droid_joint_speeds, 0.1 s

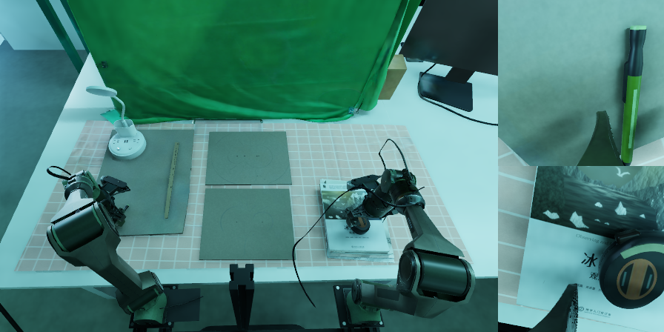R joints -10 78 -49 1 64 -28, 221 -333 102, 1 0 -100, 28 -96 0, 99. L joints 33 94 -56 -1 54 61, 235 461 46, -1 -1 -100, -41 -91 1, 52. Camera -135 33 908, 56 -1 -83, 1 -100 1

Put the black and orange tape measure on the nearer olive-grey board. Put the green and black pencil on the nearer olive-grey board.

[0.02, 0.08, 0.18, 0.00, -0.27, 0.01, 0.00, 0.01, 0.03, 0.08, 0.00, -0.12, 0.01, 0.49]
